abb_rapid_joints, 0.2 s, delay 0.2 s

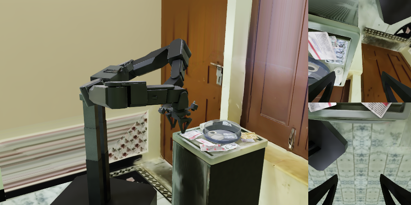R joints -112 48 112 -99 -104 3 83, 548 -234 130, 0 0 -100, 77 -64 0, 72. L joints 114 -3 -115 94 98 -34 -80, 484 -13 102, 13 28 -95, -89 45 1, 78. Torso joints 140. Base. Camera 885 -1699 804, -28 90 -34, 95 30 0
T_ROB_R: MoveAbsJ [-112.2,48.0,111.6,-99.0,-103.6,2.6,82.9], vmax, fine, tool0;
T_ROB_R: g_MoveTo 72.5;
T_ROB_L: MoveAbsJ [114.1,-3.1,-115.5,93.9,98.4,-33.5,-79.7], vmax, fine, tool0;
T_ROB_L: g_MoveTo 77.6;
Set_torso [140.0];
Set_base [0.0,0.0,0.0];

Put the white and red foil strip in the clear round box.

T_ROB_R: g_MoveTo 72.9;
T_ROB_L: g_MoveTo 78.5;
Set_base [19.2,-4.8,0.0];
